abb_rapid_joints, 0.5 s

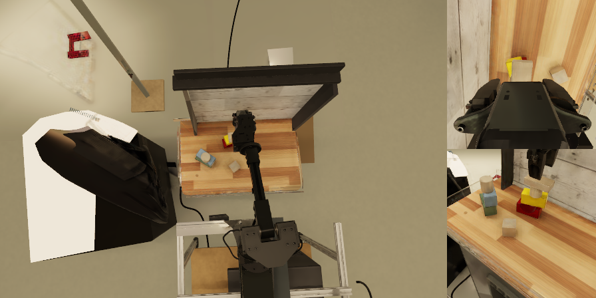R joints 4 11 9 2 69 86, 336 30 134, 2 1 -100, -99 -13 -2, 52. Camera 172 86 910, 16 -1 -99, -5 -100 0
MoveAbsJ [4.2,10.8,8.7,1.7,69.3,85.6], vmax, fine, tool0;
g_MoveTo 51.8;

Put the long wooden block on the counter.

MoveAbsJ [5.0,11.9,8.2,0.9,68.9,89.7], vmax, fine, tool0;
